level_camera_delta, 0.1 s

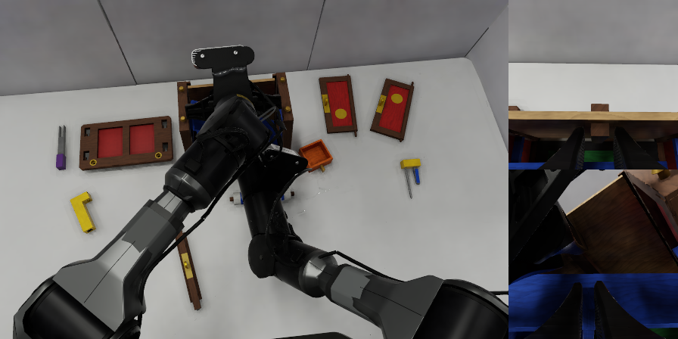R -14 578 300, -23 13 96, 81 58 11, 8. L -34 556 355, -7 73 68, 99 -1 11, 19. Camera 760, 0 93 37, 100 -1 0

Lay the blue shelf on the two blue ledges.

R500500500500500500492 L502471473501500500499
